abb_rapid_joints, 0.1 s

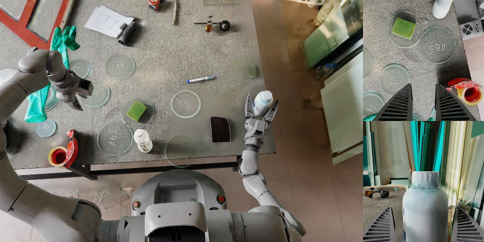R joints -65 -33 -25 -77 29 37 -35, 548 -413 95, 95 -33 -3, -33 -95 0, 118. L joints -80 51 153 -90 -29 3 -63, 513 372 237, 0 0 -100, -97 25 0, 47. Camera 27 -13 1366, 32 -1 -95, -5 -100 0
T_ROB_R: MoveAbsJ [-64.9,-32.9,-24.9,-77.0,29.5,37.0,-35.2], vmax, fine, tool0;
T_ROB_R: g_MoveTo 118.4;
T_ROB_L: MoveAbsJ [-80.5,51.0,153.3,-89.7,-28.8,2.9,-63.1], vmax, fine, tool0;
T_ROB_L: g_MoveTo 47.2;

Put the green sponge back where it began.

T_ROB_R: MoveAbsJ [-66.1,-33.4,-24.8,-78.5,29.1,36.9,-36.2], vmax, fine, tool0;
T_ROB_R: g_MoveTo 119.8;
T_ROB_L: g_MoveTo 47.0;
